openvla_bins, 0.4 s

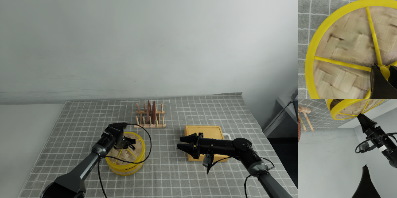R 139 188 668, -89 2 46, -41 38 -83, 43. L -132 240 819, 4 44 90, 100 -8 -1, 15. Camera 890, -3 -70 -71

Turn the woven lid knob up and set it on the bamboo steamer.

128 128 128 128 128 128 112 127 129 128 128 127 131 0
